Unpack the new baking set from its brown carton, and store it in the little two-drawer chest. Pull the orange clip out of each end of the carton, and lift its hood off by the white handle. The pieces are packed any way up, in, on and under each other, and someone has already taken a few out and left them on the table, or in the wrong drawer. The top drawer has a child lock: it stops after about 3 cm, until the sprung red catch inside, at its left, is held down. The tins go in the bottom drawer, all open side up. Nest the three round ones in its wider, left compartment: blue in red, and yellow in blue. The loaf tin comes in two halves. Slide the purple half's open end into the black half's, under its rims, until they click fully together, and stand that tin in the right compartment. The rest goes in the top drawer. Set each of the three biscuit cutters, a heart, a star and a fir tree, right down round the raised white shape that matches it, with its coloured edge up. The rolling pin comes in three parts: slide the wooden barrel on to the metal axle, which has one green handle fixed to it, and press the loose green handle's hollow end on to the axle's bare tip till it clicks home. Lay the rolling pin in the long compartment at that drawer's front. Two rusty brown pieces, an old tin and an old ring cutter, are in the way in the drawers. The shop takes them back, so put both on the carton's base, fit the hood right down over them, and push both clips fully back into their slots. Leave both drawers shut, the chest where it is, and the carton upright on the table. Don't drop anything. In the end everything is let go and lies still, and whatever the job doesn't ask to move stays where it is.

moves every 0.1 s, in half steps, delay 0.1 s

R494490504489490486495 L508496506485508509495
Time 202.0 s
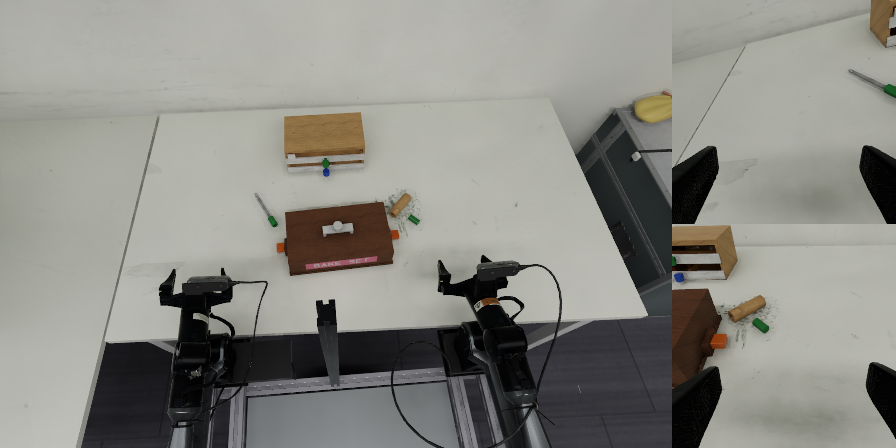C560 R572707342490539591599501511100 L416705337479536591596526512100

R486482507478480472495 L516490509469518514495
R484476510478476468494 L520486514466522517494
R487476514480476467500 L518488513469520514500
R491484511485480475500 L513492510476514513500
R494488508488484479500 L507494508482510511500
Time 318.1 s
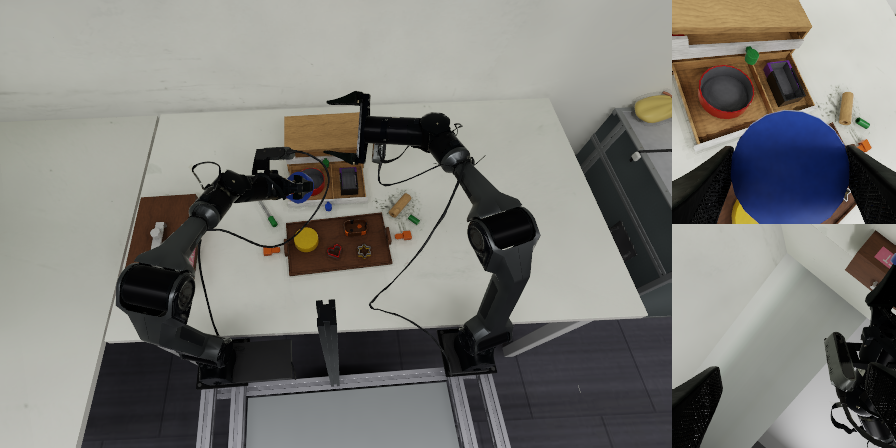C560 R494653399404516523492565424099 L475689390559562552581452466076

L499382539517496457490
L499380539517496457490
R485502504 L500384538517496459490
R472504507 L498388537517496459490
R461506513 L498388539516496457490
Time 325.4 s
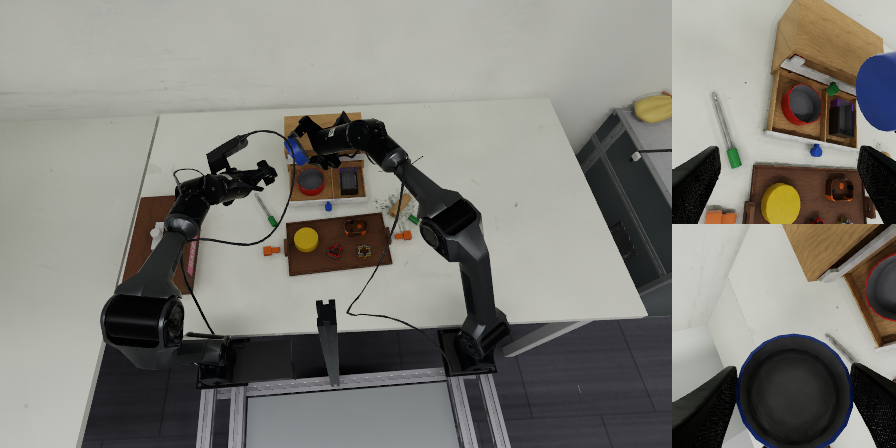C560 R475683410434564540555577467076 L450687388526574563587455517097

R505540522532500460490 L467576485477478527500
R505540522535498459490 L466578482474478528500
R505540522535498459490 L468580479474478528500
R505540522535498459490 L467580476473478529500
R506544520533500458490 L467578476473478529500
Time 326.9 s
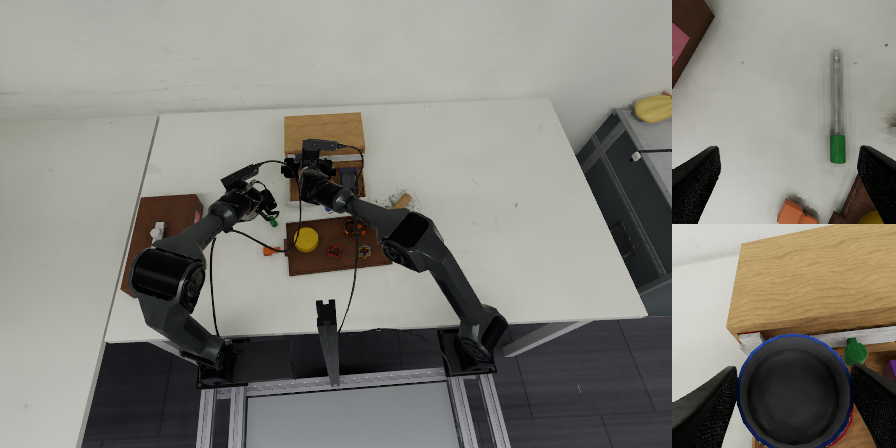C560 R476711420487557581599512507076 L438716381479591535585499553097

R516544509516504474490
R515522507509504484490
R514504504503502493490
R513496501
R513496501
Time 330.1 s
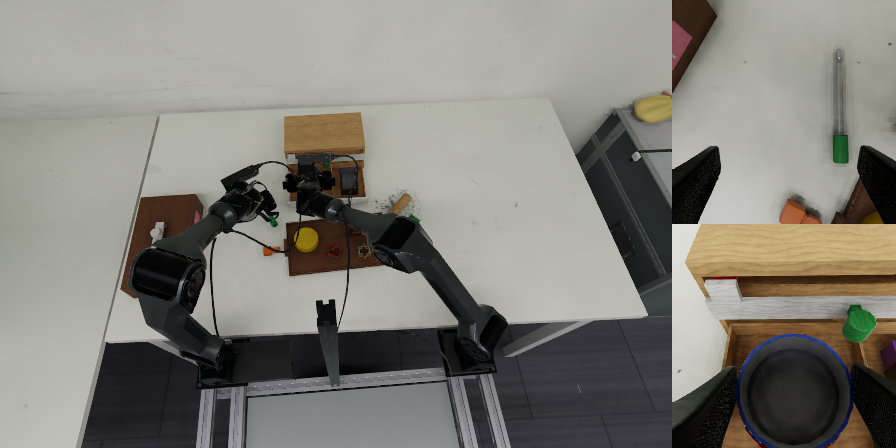C560 R478724419495563578600500507076 L437716381478591535585500553097

R501510503
R501510503
R500510504
R500508504
R501506503
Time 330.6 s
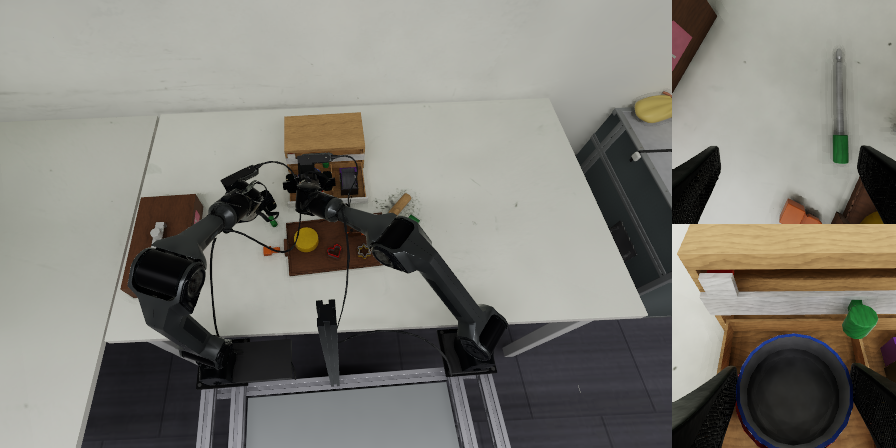C560 R478725419496564576600499506076 L437716381478591535585500553097

hold
hold
hold
R500500500499500502514
R500500500499500502512
R500500500502500501508
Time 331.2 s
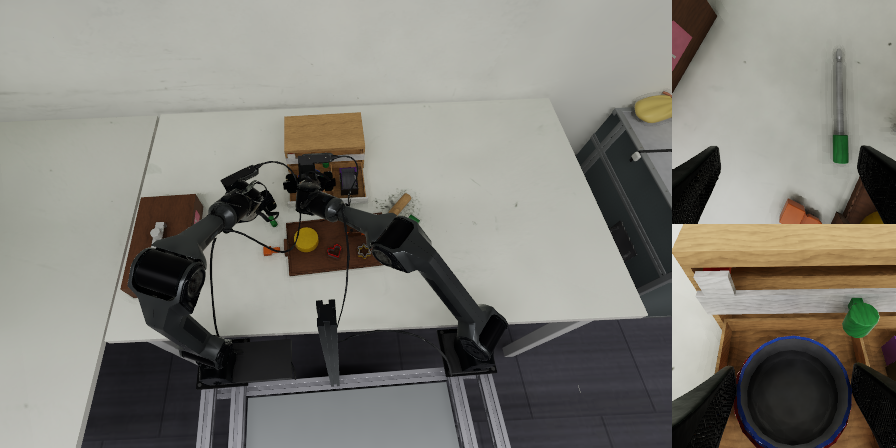C560 R478725419496565576600500506083 L437716381478591535585500553097

hold
hold
hold
hold
hold
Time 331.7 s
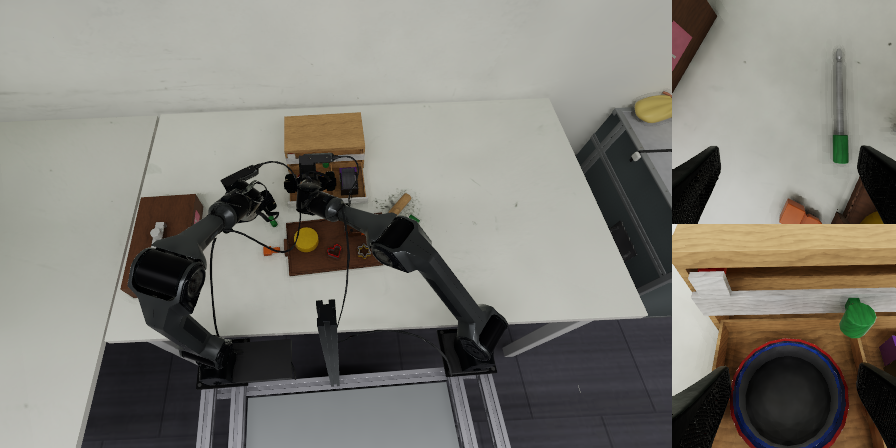C560 R479726419496565576600499505087 L437716381478591535585500553097

R497480477
R499462455
R509442451498498508500
R517430453499496517500
R532422469499494526500 L530506492
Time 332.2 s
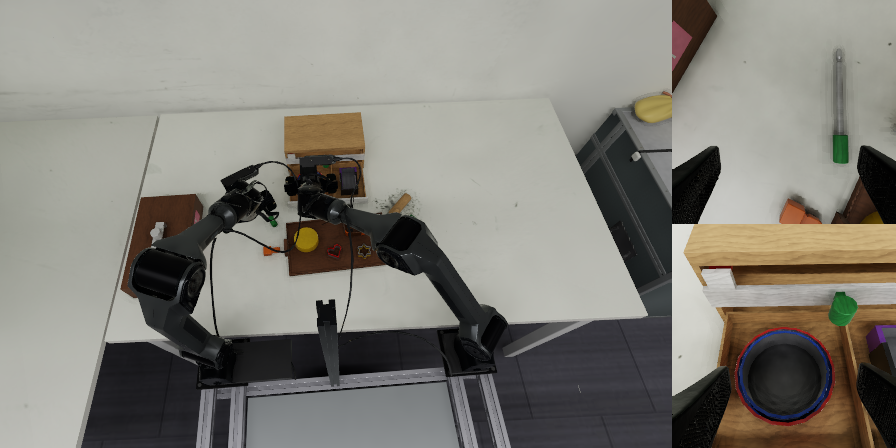C560 R480720413495565576600501506087 L437716381478591535585500553097

R543420483497492534500 L559510481
R549418494498490537500 L578514474
R553418496498490539500 L579518472500496500500
R550420492497492540506 L576518473499494502500
R549420490497490540506 L575518475499494502500
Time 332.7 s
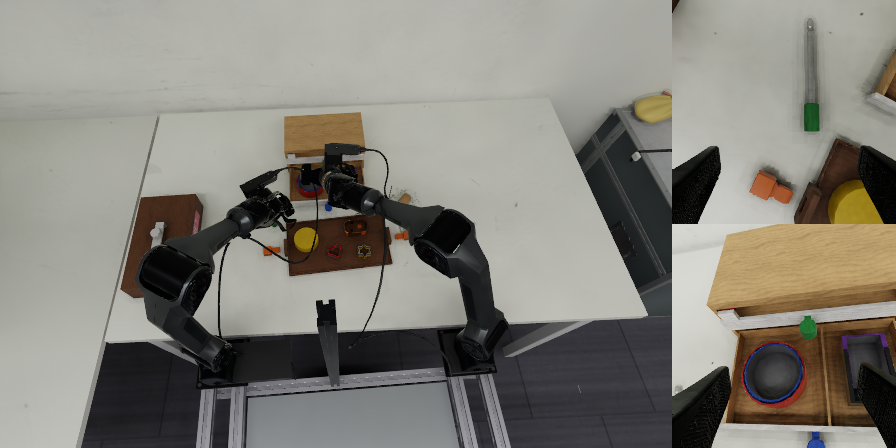C560 R491702409476563574596526510089 L452718376479591535585500552097

R546418491498490539500 L576514478
R548416491499490539500 L579510481
R538430493500490533500 L568506487503494499500
R531442495501492527500 L553504489503494499500
R524450496501494522500 L543502493
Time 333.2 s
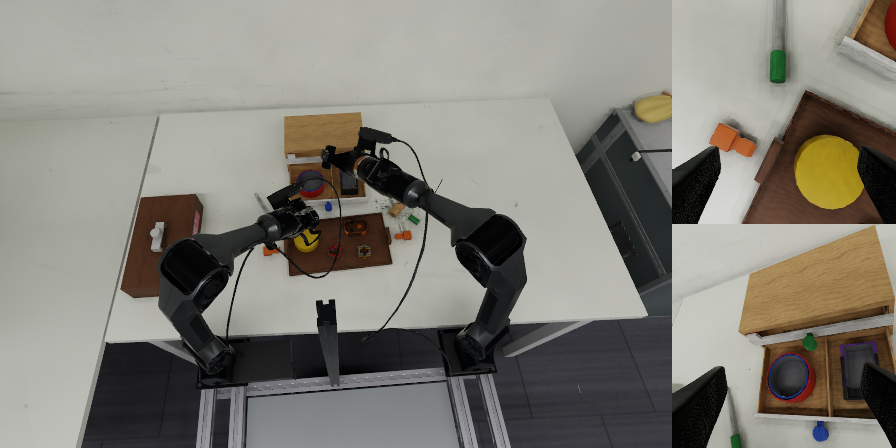C560 R501688408459557571587547513092 L466721371478591534585501553097

R523454497502494521500 L540502494
R525452498502494521500 L545504494
R526452501502496521500 L545504492
R527450499502496521505 L547504493
R528454497502496519505 L546504491
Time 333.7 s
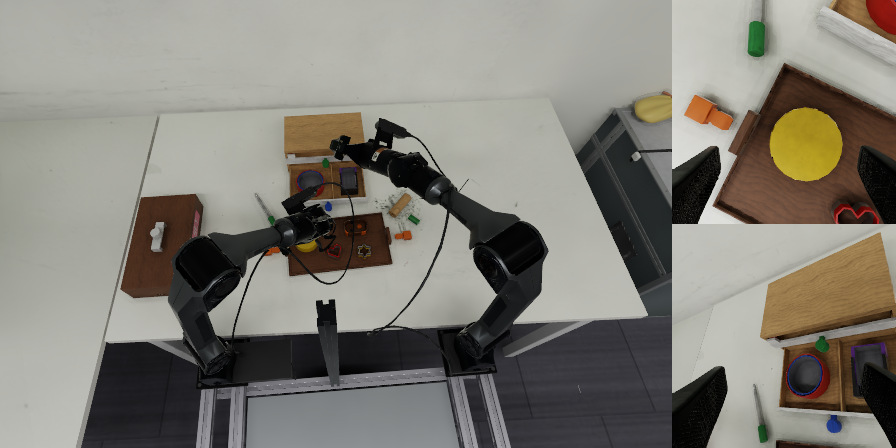C560 R506678407448550569579560515094 L475723368478591534584500554097

R536444494500494524500 L533502495
R544432491498492532500 L518500499
R551420490498490537500 L506498505
R550414488498490539500 L504498506
R551414486498490539500 L504498506
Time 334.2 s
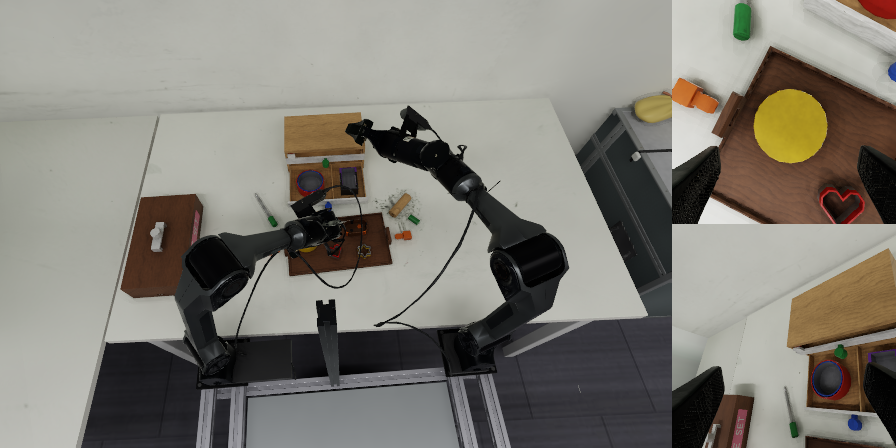C560 R516665406436539566563575517096 L479723367477591535584500554097

R549412485498488537500 L503498503
R548406487500488538500
R548400487502488538500
R551392484502488543500
R556386484503486546500
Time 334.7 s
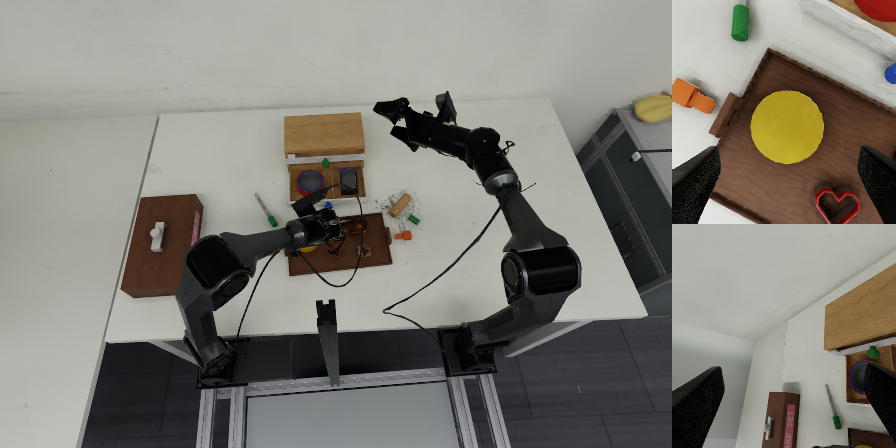C560 R527651404426526563545588516096 L479723367477591535584500555097

R537414486504490535500
R518446491503494521500
R502474496502496510500
R499482497502498505500
R498482499503498503500
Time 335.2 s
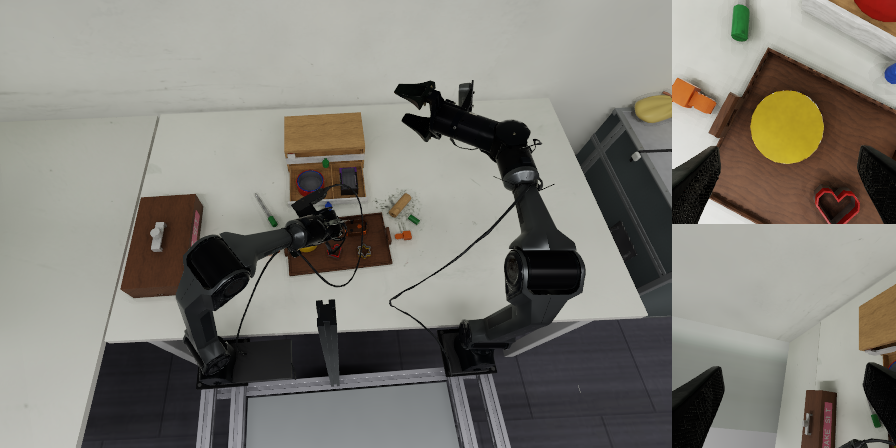C560 R533640403421514560529594517096 L479723367477591535584500555097

R500482500
R500486500
R500492500
hold
hold
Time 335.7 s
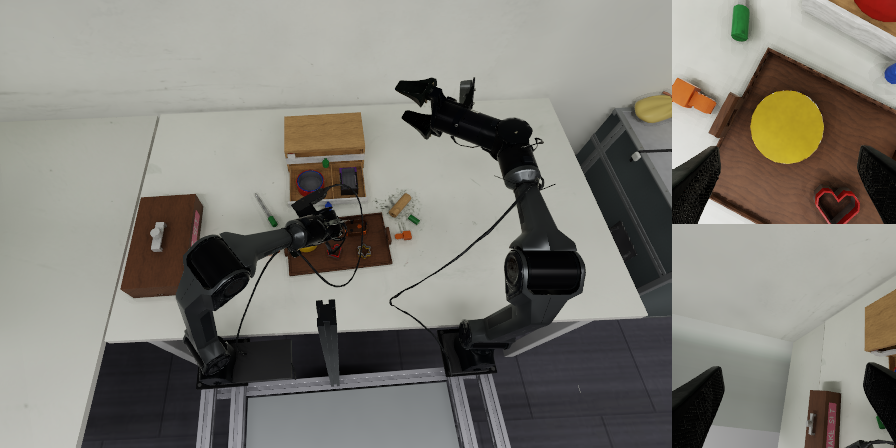C560 R533638403420512559528594519096 L479723367477591535584500555097

hold
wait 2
L494520508498498499492
L489536515498498499492
L490540517499498497495
L488538516499500497495
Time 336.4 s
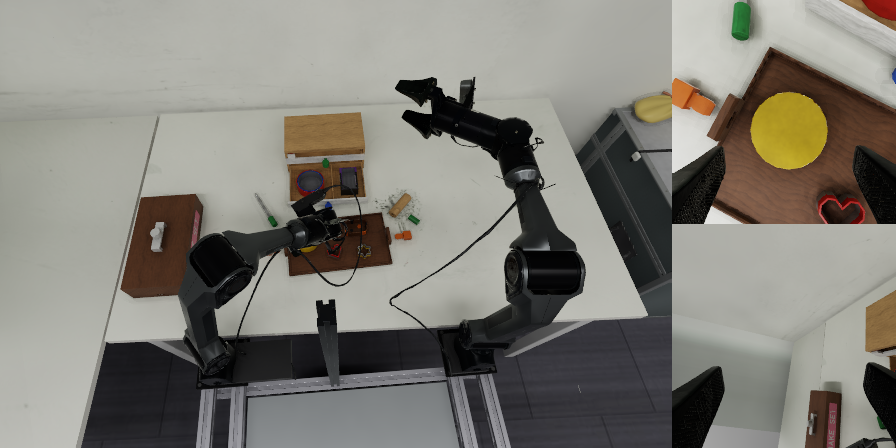C560 R533638403420512559528594519096 L479727369477591533583501556089

L488536512501500498495
L489532510
L490526507
L493522506
L492522503
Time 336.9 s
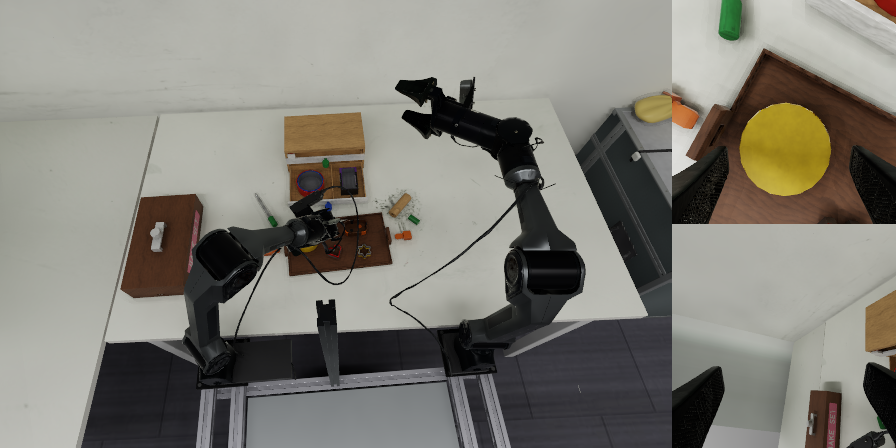C560 R533638403420512559528594519096 L478731371478591534583499556085

L492524503
L491524505
L491522505
L492516503
L494512499
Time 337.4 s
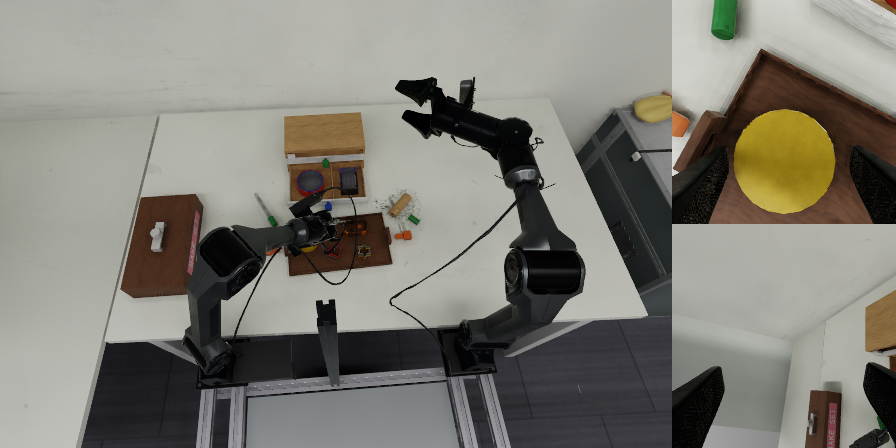C560 R533638403420512559528594519096 L477735372478591534583499556085

L495508497
L495508497
L495508497
L495508497
L496506498
hold
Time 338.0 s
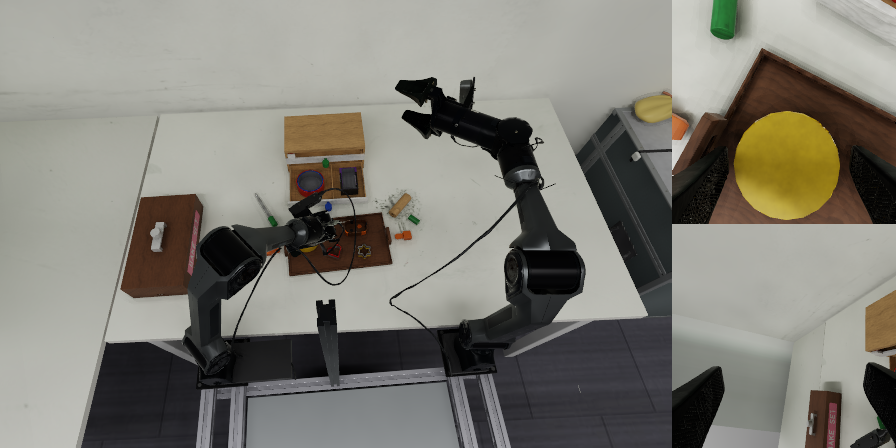C560 R533638403420512559528594519096 L476735372478591534583499556085

hold
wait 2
L500500500500500500492
L500500500500500500492
L500500500500500500485
L500500500500500500485
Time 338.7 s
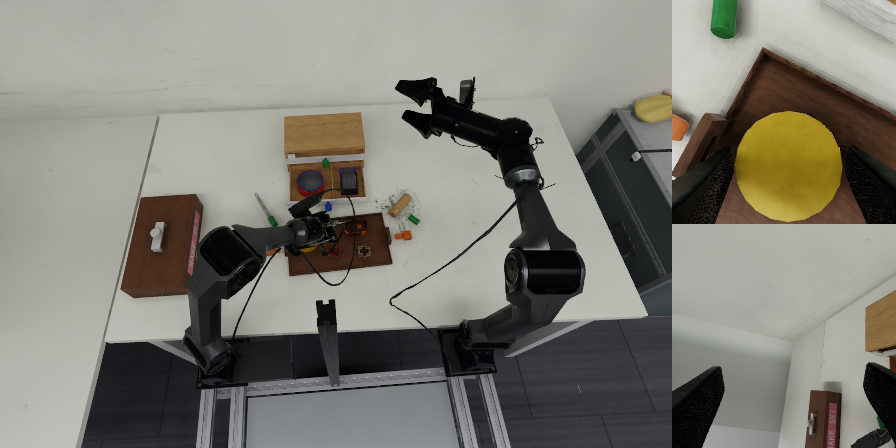C560 R533638403420512559528594519096 L476736372478591534583499556075

L500500500500500500485
L500500500500500500485
L500500500500500500492
L500500500500500500492
L500500500500500500492
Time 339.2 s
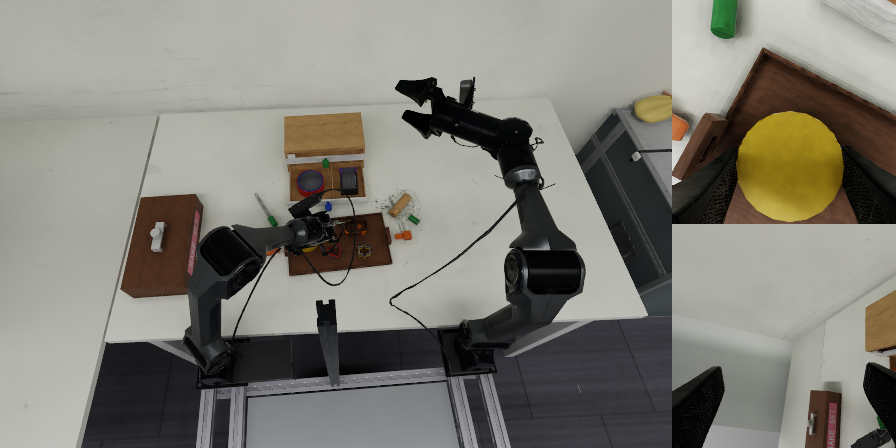C560 R533638403420512559528594519096 L476736372478591534583499556069

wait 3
R490502508 L500480500
R476504518 L500460500
R467504524 L505436504498500495490
R461504528 L511414509499498488490
R475502521 L527402523498498471490
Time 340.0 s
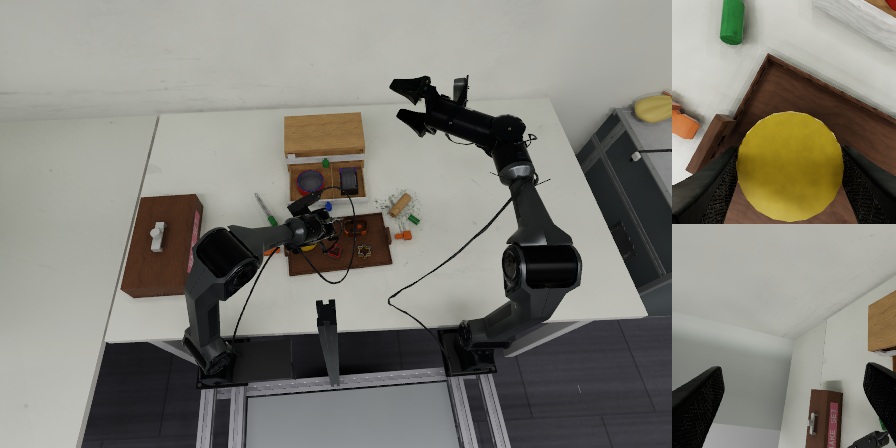C560 R529638405419512558527594519096 L476730373479592533583499556069

R488502512 L538400533496496456490
R496500505 L542404537496496447490
R500500504 L544406538496496447490
R498500504 L545410536497496448490
R498500504 L546408534497498450490
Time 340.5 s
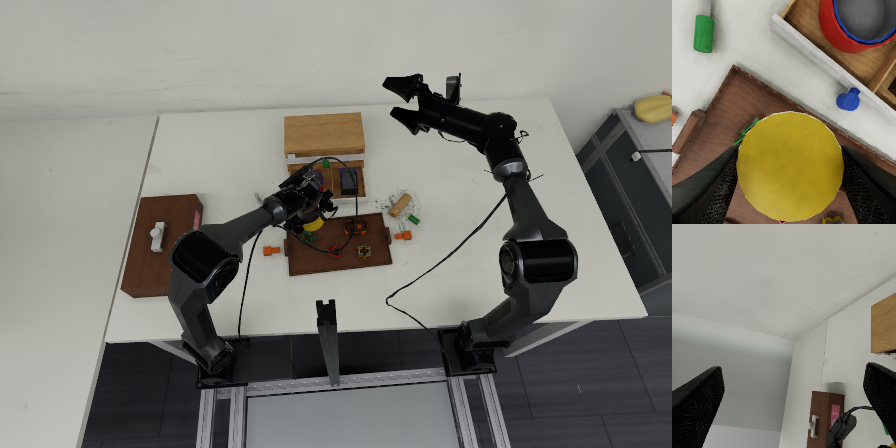C560 R527639406419512558527594519096 L482715379503596529577479561069

L547408533497498450490
L547406533498498451490
L547404533499498449490
L545404532499498449490
L544404534497498448490
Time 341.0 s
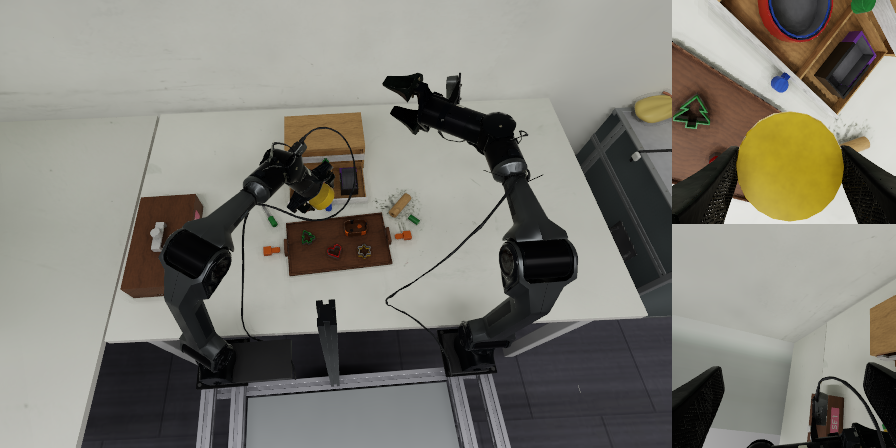C560 R527639407420512559528594519096 L489700387532591527563458565069

L546406534497498448490
L547410533497500448490
L547410533497500448490
L547408533497500448490
L547404533497498448490
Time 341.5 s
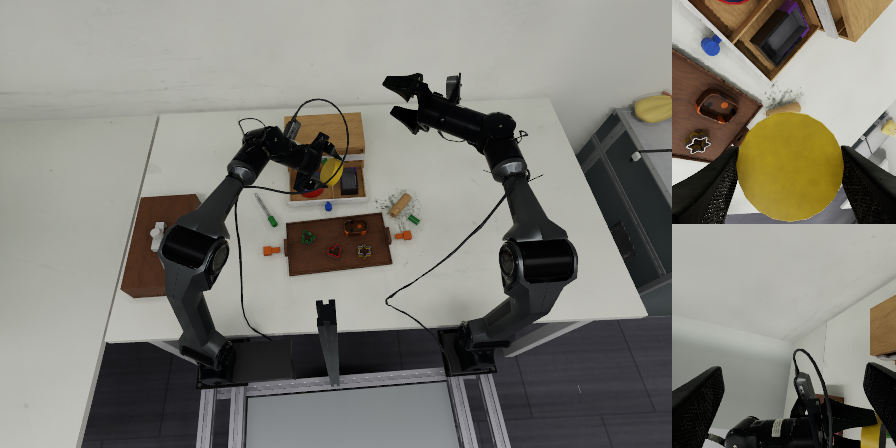C560 R527639407420512559528594519096 L496685395560576526543442570069

L547402533500498447490
L545402532500498447490
L544400534500500447490
L542400533500498447490
L541400530500498447490
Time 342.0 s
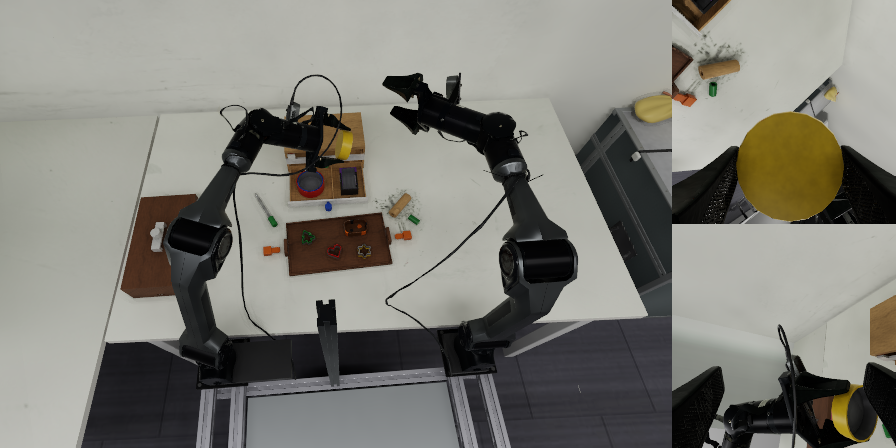C560 R527639407420512559528594519096 L505668404582550528516434574069

L539400529500498447490
L538398533502498448490
L534396536502496448490
L538388537501494445490
L539382540499494440490
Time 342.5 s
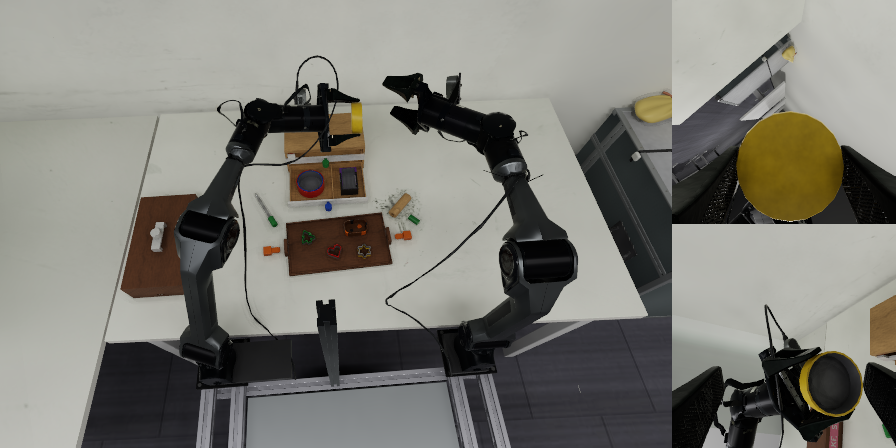C560 R527639407420512559528594519096 L512653411593522529492435576069

L528408526500496456490
L516438508502498472490
L510462493504500486490
L509470491504502491490
L507474490505502494490
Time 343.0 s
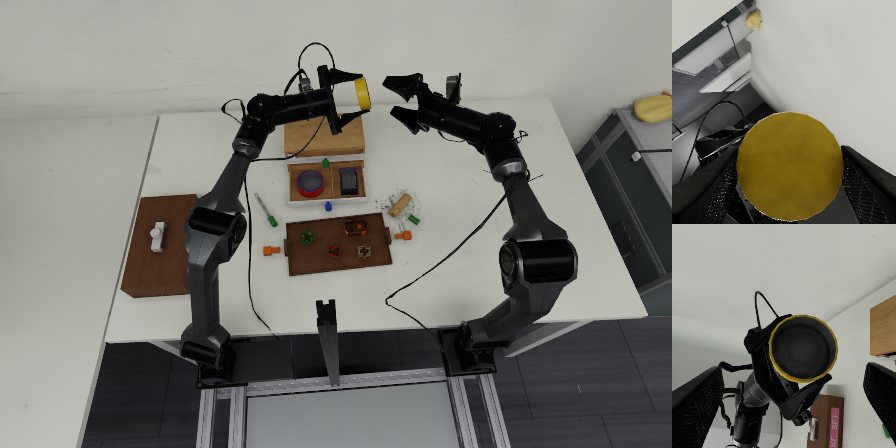C560 R527639407420512559528594519096 L515645416594507533478440577069

L507476490504502495490
L506478492506502496490
L503480493
L500484496
L499490497
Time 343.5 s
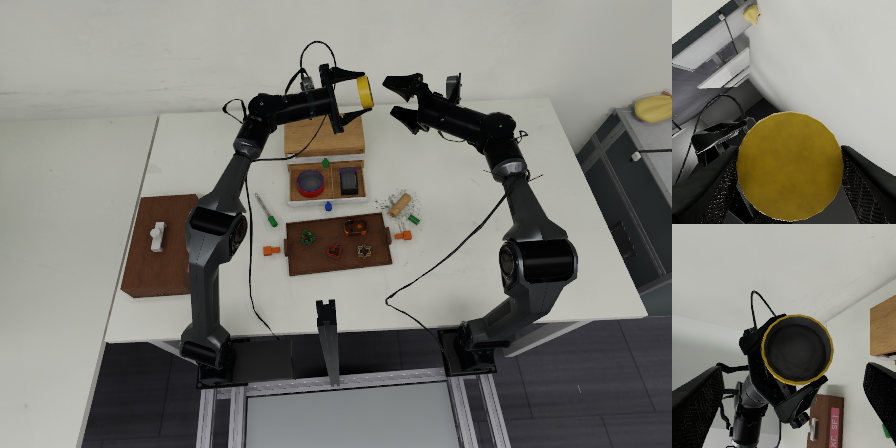C560 R527639407420512559528594519096 L516643415595505532478439576069

L499492497
L499494497
L498494499
hold
hold
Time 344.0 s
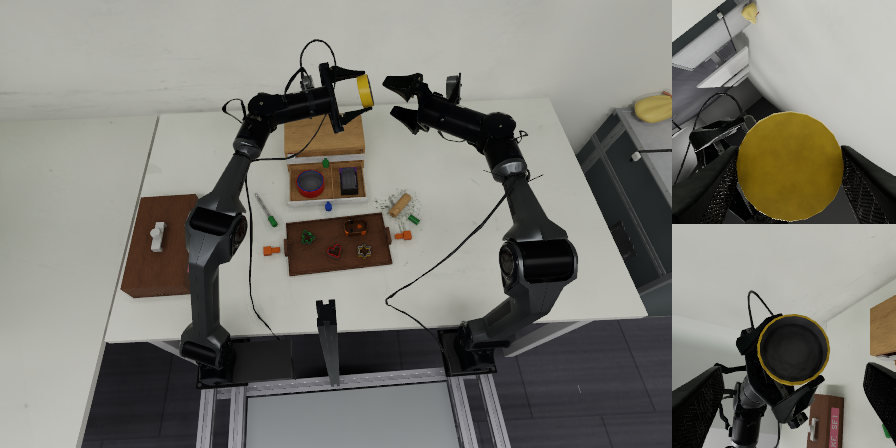C560 R527639407420512559528594519096 L516642415595504532477438575069

hold
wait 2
R484502515501500503492
R471502524501498503492
R470504528
R473502525499500502495
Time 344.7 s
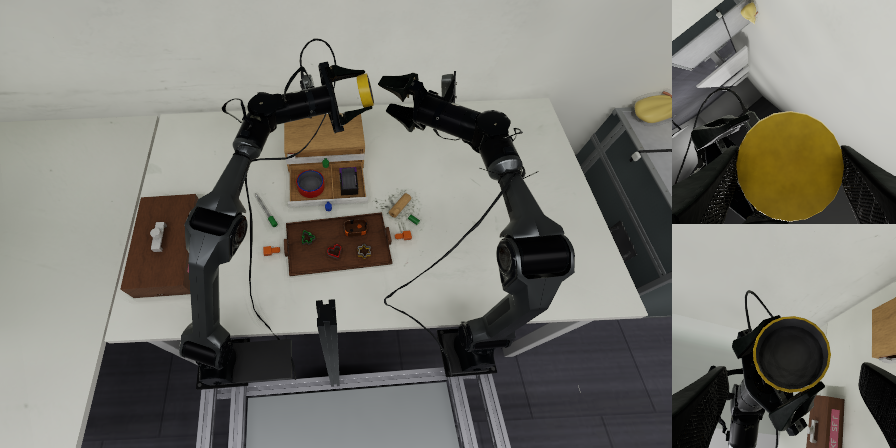C560 R523640410419511558527594520090 L516642415595504532477438575069

R475500521499500502495
R478500519
R485502513
R488502512
R488502512
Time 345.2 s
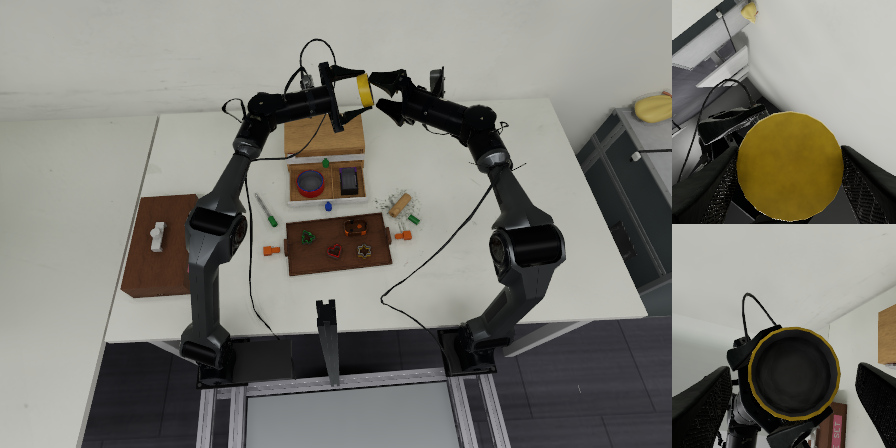C560 R519640413419511558527594520085 L516642415595504532477438575069

R486502511
R486504511
R489504510
R492502507
R498502504
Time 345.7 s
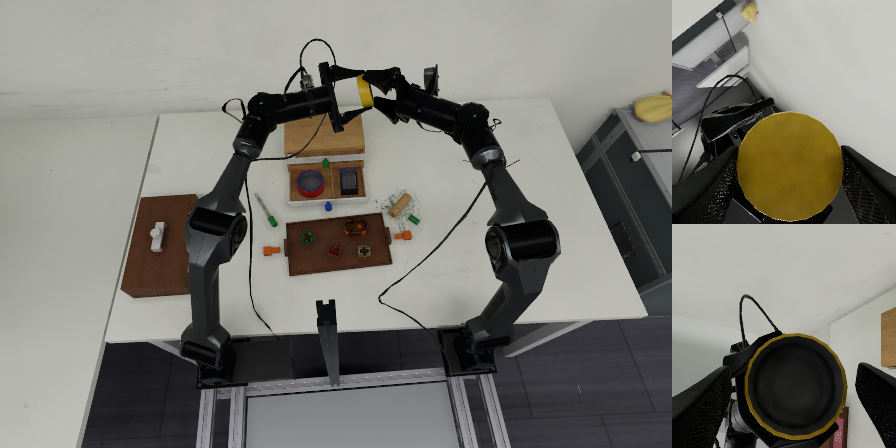C560 R517640415419511558527594520085 L516642415595504532477438575069

R499500502
hold
R499500502499502502492
R500502500499502502492
R500502500499500502485
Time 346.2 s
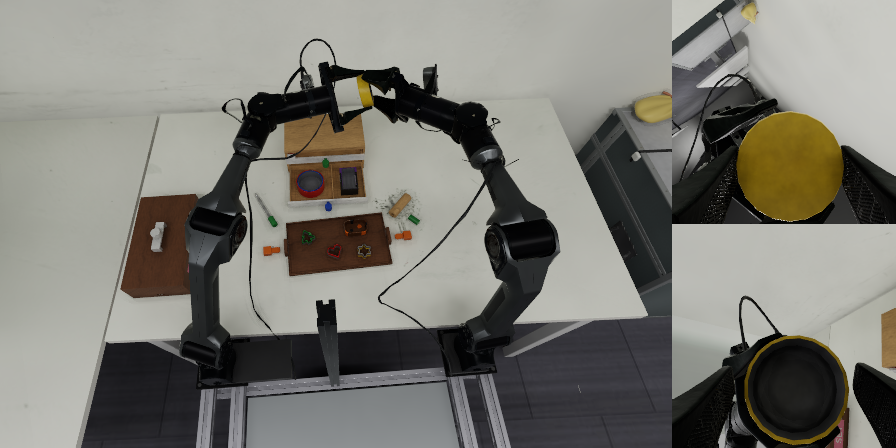C560 R517640415420511559527594520080 L516642415595504532477438575069

R500502500499500502485
R501502498499500502485
R499502497500500500485
R499502497500500500492
R501500498498500499492
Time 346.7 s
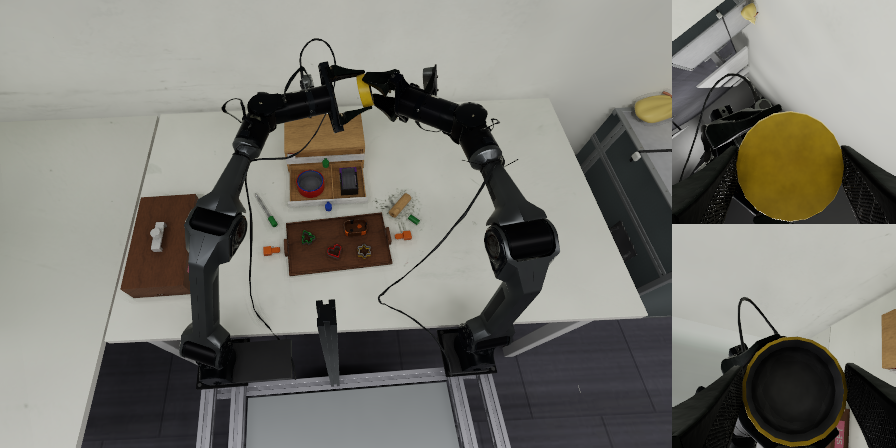C560 R517640416420510559527594520068 L516642415595504532477438575069

R501500498498500499492
hold
hold
hold
L500502500500500500514
L500502500500500500513
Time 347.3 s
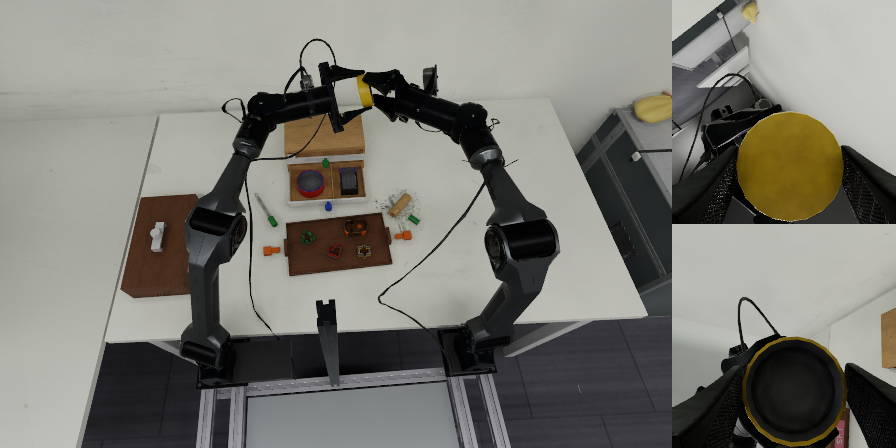C560 R517640415420511559527594519068 L516642415595504532477439576072

L500500500500500500509
hold
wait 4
L481500493
L462500487
L439502479
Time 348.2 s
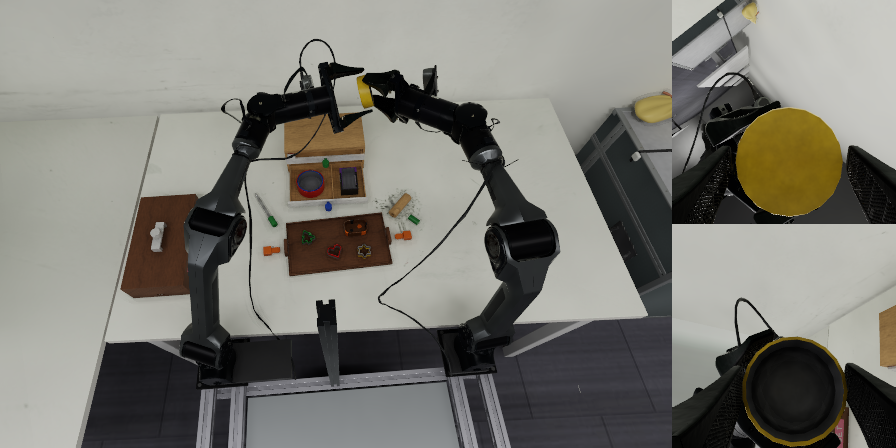C560 R517641415420512559527594518068 L514641414595504532477439575080

L425502476
L431520483516498514500
L443538494530494529500
L453552501540494538495
L457560502542494543495
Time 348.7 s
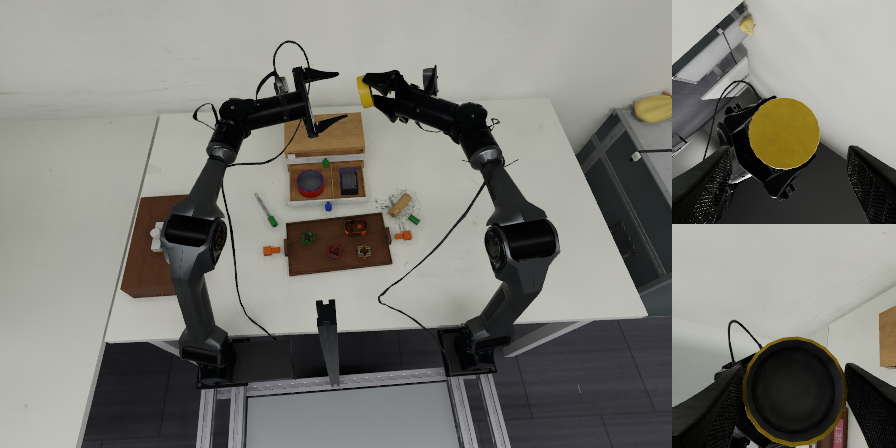C560 R517641415420512559527594519068 L501643412593508535480430568079

L460560506542496543495
L459556508540498543500
R483532503504500486490 L458552509538498542500
R464566506507502470490 L459552508536498541500
R455590508510502460490 L457554507537500544495
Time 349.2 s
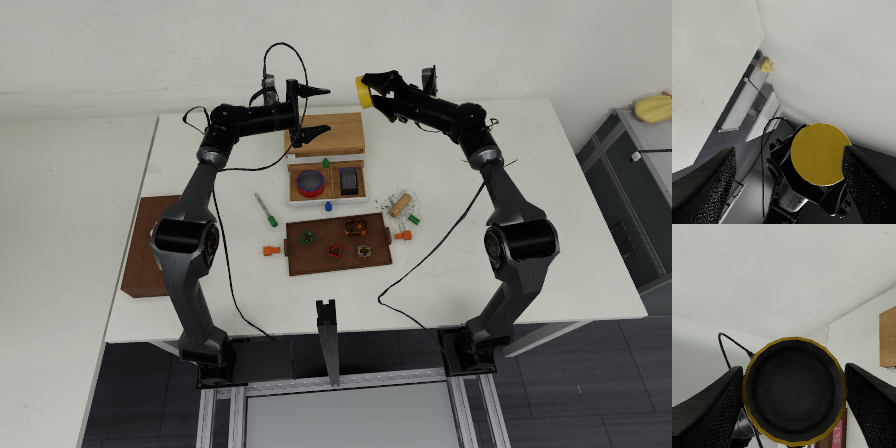C560 R514642415420513559531592522068 L493653411589523540504410543074

R457608513507504457490 L456556509539502544495
R462612516505506456490 L456556509537504544500
R464608516505506456490 L458552509535504543500
R465604515507506457490 L456552509533506544500
R464604512507506457490 L456552509535508545500
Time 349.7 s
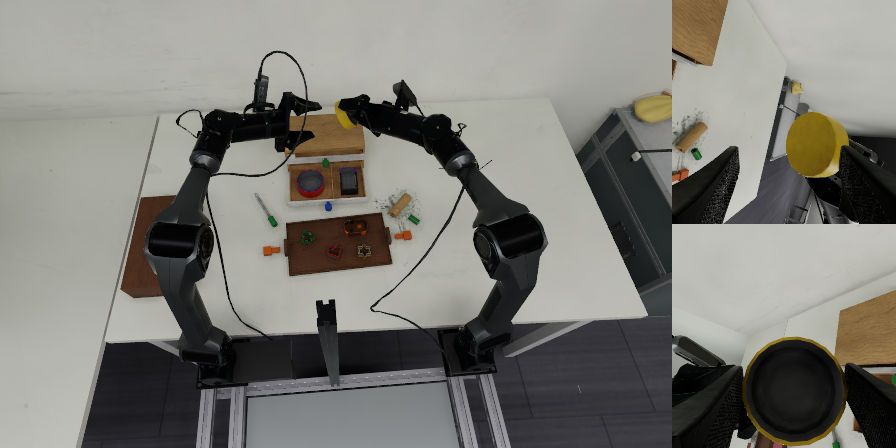C560 R505658416426530561554580527068 L486661412583535544528406521070

R464604512506506459490 L455554508534510546494
R464602512506506459490 L455554508534512546494
R465602513506506459490 L455552506532512546495
R465600515508508459490 L457550507531512543500
R463596514510508460490 L455552506530514545500
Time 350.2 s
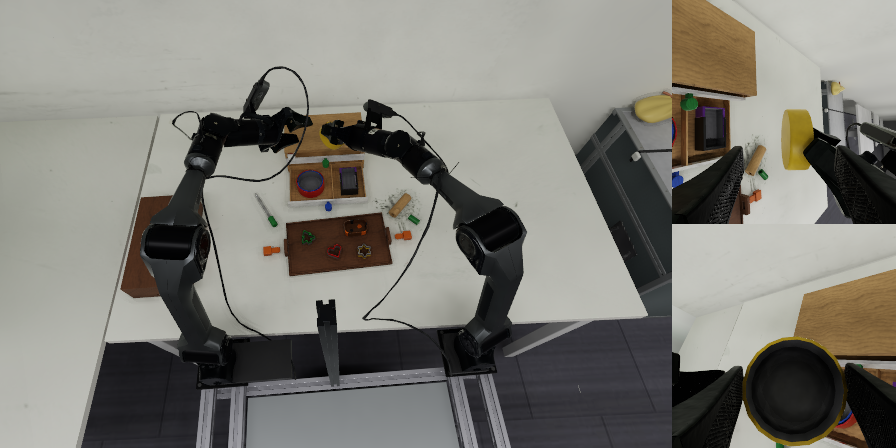C560 R496677416438546563575559530068 L478670413575547547555417496063

R460588515511506461490 L453554507531516547500
R460582515511504461490 L453552507529518547495
R458580514511504461490 L455550508527518546495
R458582514511504461490 L455550506526520545495
R459586512511504461490 L455552506524520544500
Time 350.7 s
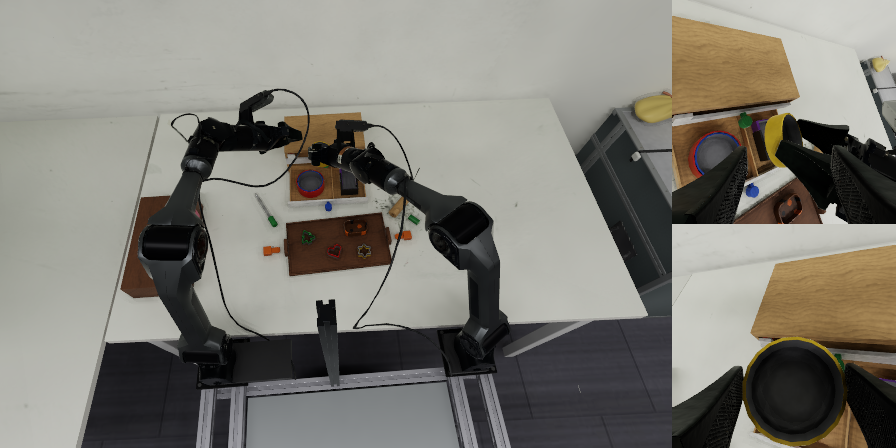C560 R487696418454558567589534531068 L471678413566557549574439472058

R462588511510504459490 L454554505523522546500
R465588510510506459490 L451558506524524548500
R470586508508506464490 L453558507520526547500
R477588507507506470490 L455558506519524544500
R489560506504504482490 L455560508517526543495
